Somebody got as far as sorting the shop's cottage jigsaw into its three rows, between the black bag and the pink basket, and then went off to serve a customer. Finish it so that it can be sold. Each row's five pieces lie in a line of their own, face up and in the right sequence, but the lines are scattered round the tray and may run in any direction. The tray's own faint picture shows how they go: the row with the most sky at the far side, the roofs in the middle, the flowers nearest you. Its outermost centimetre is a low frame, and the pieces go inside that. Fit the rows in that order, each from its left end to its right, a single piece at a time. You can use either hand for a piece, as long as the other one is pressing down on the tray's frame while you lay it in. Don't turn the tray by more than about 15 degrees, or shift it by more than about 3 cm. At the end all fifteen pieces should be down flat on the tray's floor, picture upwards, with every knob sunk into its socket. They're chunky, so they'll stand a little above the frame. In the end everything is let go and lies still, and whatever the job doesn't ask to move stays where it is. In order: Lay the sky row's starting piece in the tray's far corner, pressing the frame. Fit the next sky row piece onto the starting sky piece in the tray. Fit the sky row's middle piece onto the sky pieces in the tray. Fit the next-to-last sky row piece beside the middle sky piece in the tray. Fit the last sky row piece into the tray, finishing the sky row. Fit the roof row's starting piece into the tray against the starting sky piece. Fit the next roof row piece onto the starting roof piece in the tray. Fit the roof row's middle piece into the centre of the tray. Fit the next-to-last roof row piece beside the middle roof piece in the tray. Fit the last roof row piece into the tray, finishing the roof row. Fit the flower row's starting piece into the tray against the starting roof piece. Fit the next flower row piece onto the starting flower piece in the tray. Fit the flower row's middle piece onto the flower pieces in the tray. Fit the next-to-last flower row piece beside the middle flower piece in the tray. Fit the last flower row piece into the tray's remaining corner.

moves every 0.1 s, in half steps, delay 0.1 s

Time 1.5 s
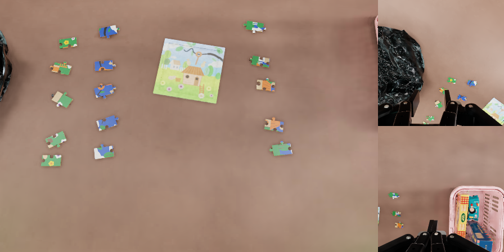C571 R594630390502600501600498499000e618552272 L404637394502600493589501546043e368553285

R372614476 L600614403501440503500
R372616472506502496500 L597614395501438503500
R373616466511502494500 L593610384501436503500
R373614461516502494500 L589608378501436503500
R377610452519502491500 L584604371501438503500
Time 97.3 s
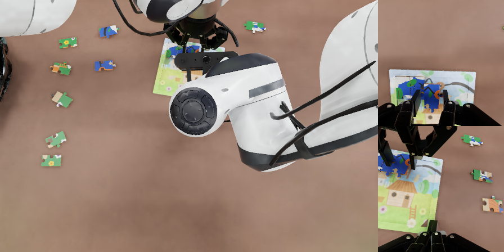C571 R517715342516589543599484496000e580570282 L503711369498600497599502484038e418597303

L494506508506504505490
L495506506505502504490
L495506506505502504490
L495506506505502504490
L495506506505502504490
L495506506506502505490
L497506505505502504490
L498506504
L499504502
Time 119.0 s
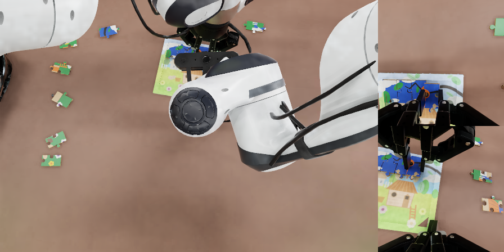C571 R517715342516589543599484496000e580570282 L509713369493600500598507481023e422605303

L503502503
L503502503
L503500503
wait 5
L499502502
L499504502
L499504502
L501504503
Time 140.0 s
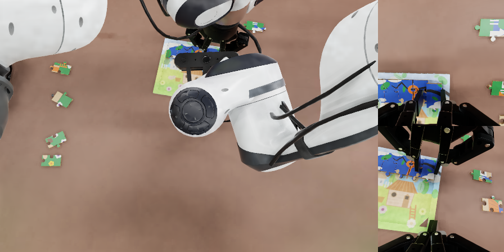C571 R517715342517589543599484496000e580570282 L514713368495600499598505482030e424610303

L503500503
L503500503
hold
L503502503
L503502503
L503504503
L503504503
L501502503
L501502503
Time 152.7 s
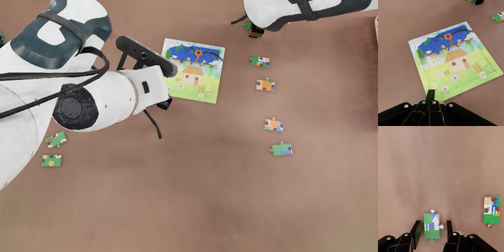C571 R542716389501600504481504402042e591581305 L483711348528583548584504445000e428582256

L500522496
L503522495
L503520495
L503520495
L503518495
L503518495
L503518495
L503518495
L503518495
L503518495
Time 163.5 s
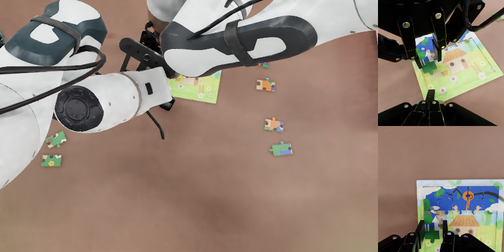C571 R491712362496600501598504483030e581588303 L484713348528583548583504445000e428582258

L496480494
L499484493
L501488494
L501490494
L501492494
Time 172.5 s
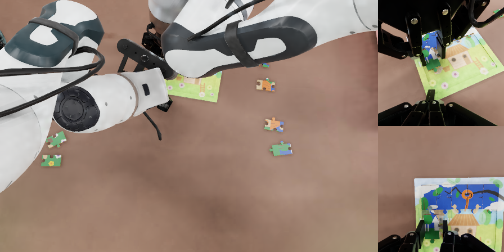C571 R492713362496600500598504482030e581589304 L483714348528584547583503445000e429583258

R492506507 L496504498
R493504506 L496504498
R495500502 L496504498
L496504498
R500498496 L496504498
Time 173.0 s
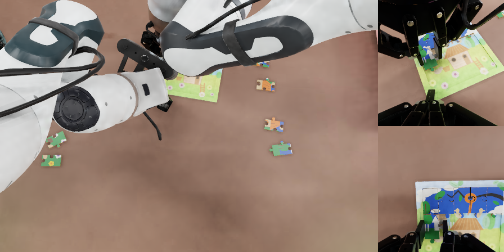C571 R491715363496600500598504482030e580590304 L483714348528584547583503445000e429583258

R500496496 L496504498
R501496494 L496504498
R501496494 L496504498
R501498494 L496504498
R501498494 L496504498
R501498494 L496504498
R501496494 L496504498
R501496494 L496504498
R501496494 L496504498
R501496494 L496504498
R501496494 L496504498
R501496494 L496504498
R503496495 L496504498
R502496496 L496504498
R503496497 L496504498
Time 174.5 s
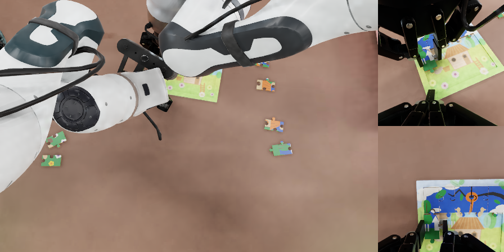C571 R491715363496600500598504482030e580591304 L483714348528584547583503445000e429583258

R504496500 L496504498
R504496500 L496504498
R504496500 L496504498
R504496500 L496504498
R504496500 L496504498
R504496500 L496504498
R504496500 L496504498
R504496500 L496504498
R503496499 L496504498
R503496499 L496504498
L496504498
L496504498
L496504498
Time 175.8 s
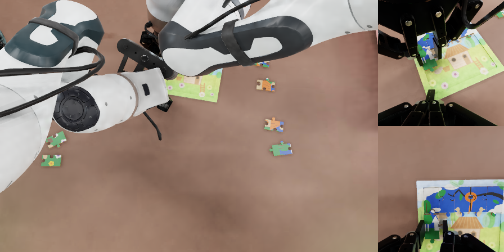C571 R491714363496600500598504482030e580590304 L483714348528584547583503445000e429583258

L496504498
R502502496 L496504498
R502502496 L496504498
R500502496 L498502499
R500504496 L500500500
R500506496
R500506496
R500506496
R500508496
R500508496
R499508497
R497508497
R496508498
R496508498
R496508498
R496508498
R496508498
R496508498
R496508498
R497506501
R497506501
R497506501
R497506501
R497506501
R497506501
R497506501
R497504501
R497504501
R497502501
R497500501
hold
hold
hold
R497502501
hold
R497502501
R497502501
R497502501
hold
hold
hold
hold
R500500500
hold
R497500501
hold
hold
R497502501
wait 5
R503498497
R507494494
R507488494
R507484494
R509476495
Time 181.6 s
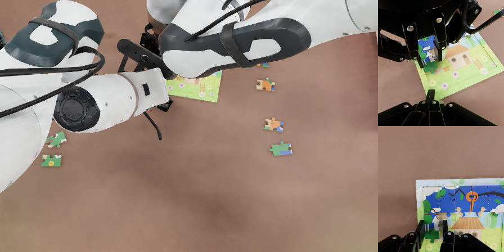C571 R491715363496600500598504482030e580591304 L483714348528584547583503445000e429583258

R508470497
R507468499
R505468498
R507468499
R507470499
R507470499
R507470499
R507472499
R507472499
R508474497
R509478495
R509480495
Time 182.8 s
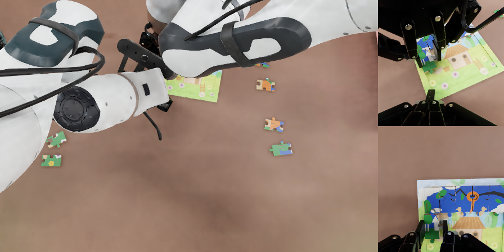C571 R491715363495600500598505481030e580590304 L483714348528584547583503445000e429583258

R509480495
R509480495
R509480495
R509480495
R510482493
R512486492
R512492492
R512498492
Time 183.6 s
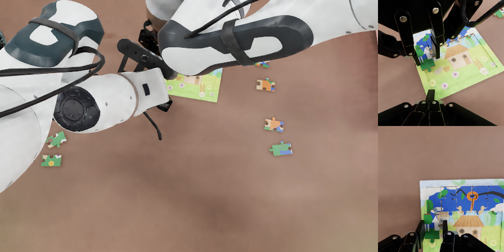C571 R490712363495600501598505481030e580589304 L483714348528584547583503445000e429583258

R512500492
R512500492
R511500494
R511500494
R511500494
R511500494
R511498496
R511498496
R509498495
R509498495
R508498497
R508498497
R508498497
R508498497
R508498497
R508498497
R505500498
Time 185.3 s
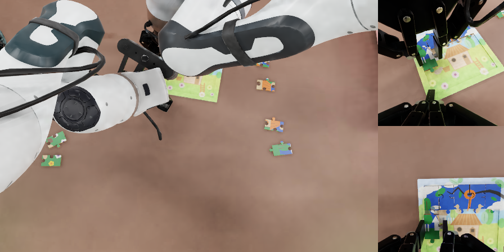C571 R491712362496600500598504482030e580589303 L483714348528583547583503445000e429583257

R504500500
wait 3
R500504500
R498506499
R496508500
R496510500
R495510502
R493512501
R492512503
R492512503
R492512503
R492512503
R491512505
R491510505
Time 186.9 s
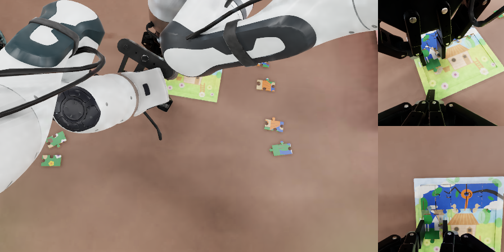C571 R492713362497600500598503481030e580588303 L483714348528583547583503445000e429583257

R491508505
R490506507
R490504507
R490504507
R490504507
R490504507
R490504507
R490504507
R490504507
R490504508
R490502507
R491502505
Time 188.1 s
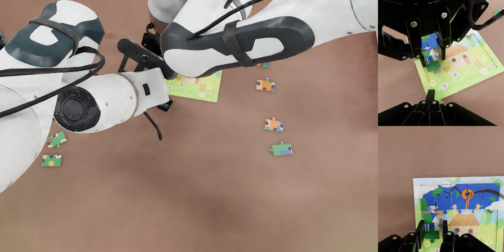C571 R492714362496600499598503481030e580589304 L483714348528583547583503445000e429583257

R494500504
R495500502
R497500503
R497500503
R495500502
R495500502
R495500502
R497500503
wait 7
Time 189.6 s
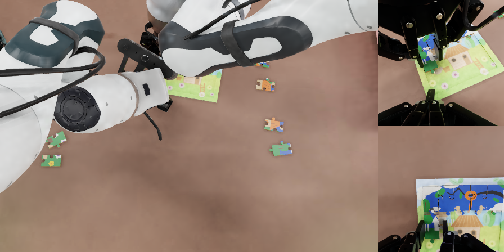C571 R491714362496600499598504482030e580590304 L483714348528583547583503445000e429583257

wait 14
R502500501
R502502501
R499502502
hold
R499504502
R497504501
R497506501
R497506501
R497506501
R499504502
R499504502
R500504500
hold
hold
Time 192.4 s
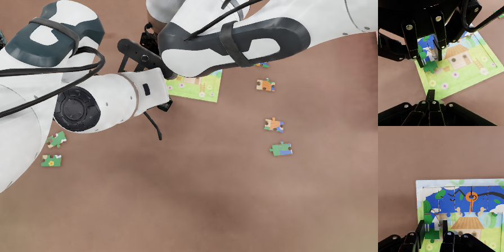C571 R491715363496600500598504482030e579591304 L483714348528583547583503445000e429583257

hold
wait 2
R500498500500500500514
R501498498500500500508
R501498498500500500508
hold
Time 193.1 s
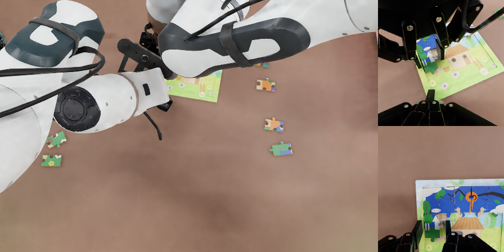C571 R491715363496600500598504482039e579591304 L483714348528583547583503445000e429583257

hold
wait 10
R503490499
R503484499
R503474499
R503466499
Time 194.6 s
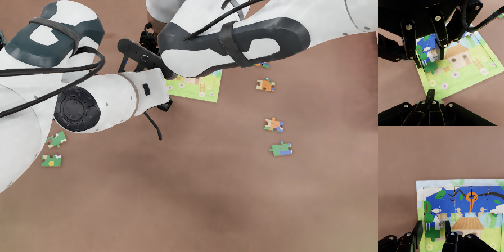C571 R491714363496600500598504482038e579590304 L483714348528583547583503445000e429583257

R504464495
R506464492
R511468490496502498500
R517472488496504498500
R525478485495512497500
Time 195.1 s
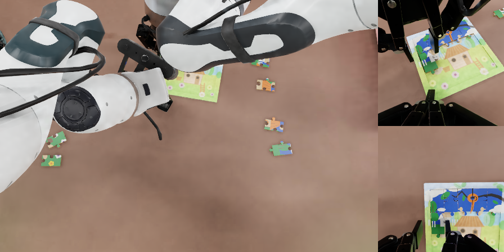C571 R489709365495600502598506482038e580588303 L483714348528583547583503445000e429583257

R534482483495518497500
R547486484493528497500
R558488485495536497500
R568490487494546499500
R573490485495554502500
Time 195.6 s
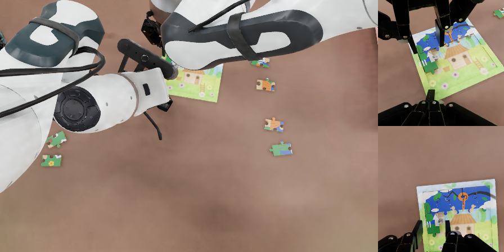C571 R494707365496600503596504471038e582585301 L483714348528583547583503445000e429583257

R581492487495562502500
R588494486495568502500
R594494486497574503500
R597494485497578503500
R600496484497582503500
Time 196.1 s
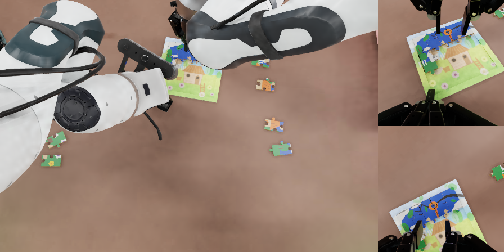C571 R507707366497600504578505438038e586578299 L483714348528583547583503445000e429583257

R601496482497582503500
R598496483497582503500
R596498483498582504500
R592500483499580502500
R585500482499576502500
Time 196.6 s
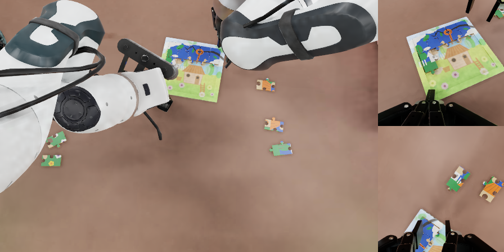C571 R524708367499600505539505408038e590572295 L483714348528583547583503445000e429583257

R577502481499570502500
R570504482498566504500
R561506482498558504500
R554508483498552504500
R542508484498544504500
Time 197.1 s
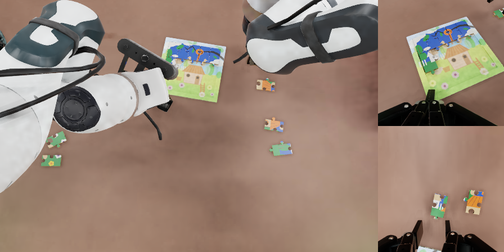C571 R538710367501600505500505400038e592569292 L483714348528583547583503445000e429583257

R534510485499536502500
R523508484499528502500
R514508484498522504500
R507504485498516504500
R504500486498512504500
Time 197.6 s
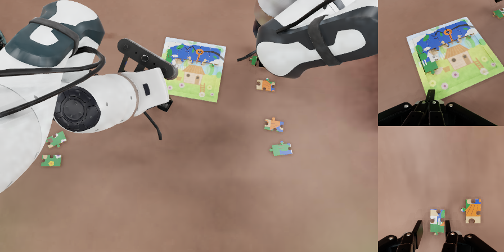C571 R543713366502600505484506401038e593568292 L483714348528583547583503445000e429583257

R503498488499510502500
R502498490499508502500
R502498490499508502500
R502498490499508502500
R502498490499508502500
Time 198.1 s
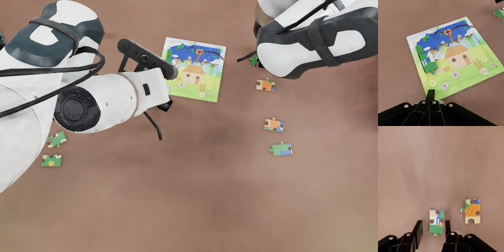C571 R544713366502600506483506402038e592568292 L483714348528583547583503445000e429583257

R504498491499508502500
R504498491499508502500
R504498491499508502500
R503498488499508502500
R503498488499508502500
R502496490497506501500
R502496490497506501500
R502496492499506502500
R502496492
R503502493499504502500 L500500500
R503508493
R503508493
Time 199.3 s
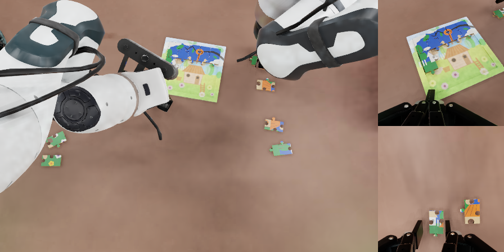C571 R544713366502600506482506402038e592568292 L483714348528583547583503445000e429583257

R503512493
R503514495
R501514494
R500514496
R499514497
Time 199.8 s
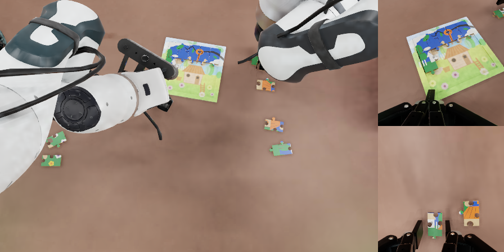C571 R544714365502600506482506402038e592568292 L483714348528583547583504445000e429583257

R499514497
R499512497
R499510497
R499510497
R499508497
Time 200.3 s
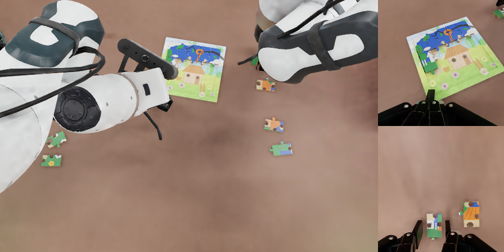C571 R544715365502600506482506402038e592569292 L483714348528583547583504445000e429583257

R498508499
R498508499
R498506499
R498506499
R498506499
R498506499
R498506499
R500506500
hold
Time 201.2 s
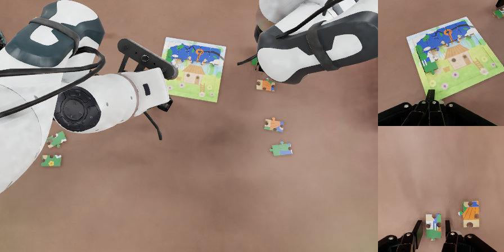C571 R544715365501600505481505402038e592569292 L483714348528583547583504445000e429583257

hold
hold
hold
hold
R500498500500498500477
R500498500500498500477
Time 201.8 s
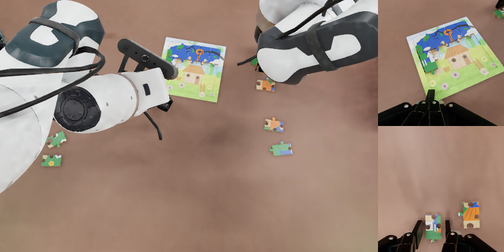C571 R544716365501600505480505402037e591569292 L483714348528583547583504445000e429583257

R500498500500498500478
R500498500498498499492
R500498500498498499492
R500498500498498499492
hold
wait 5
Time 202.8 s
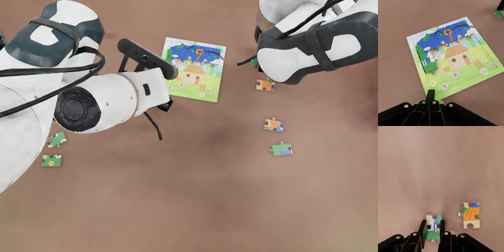C571 R544716365501600505481505402023e591569292 L483714348528583547583504445000e429583257

hold
hold
R497498501
R500494500
R500490500
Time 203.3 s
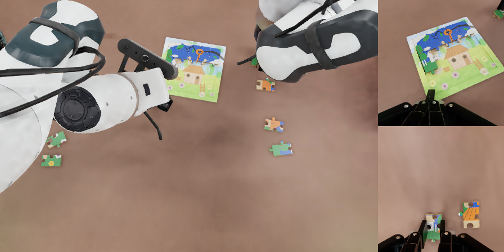C571 R544716365502600505481505402023e591569292 L483714348528583547583504445000e429583257

R500484500
R498474499499498502490
R497464497501496503490
R489460495502488501490
R484460492500482500490
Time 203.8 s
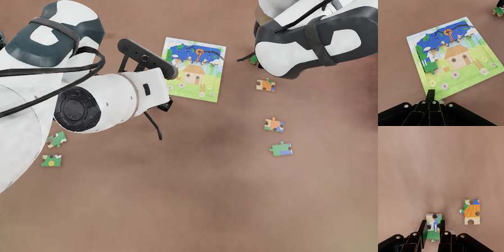C571 R543713366501600505483505402023e592569292 L483714348528583547583504445000e429583257

R474466490500472500490
R467472491500464500490
R455478493501454498490
R450484494501446498490
R442488497503436499490
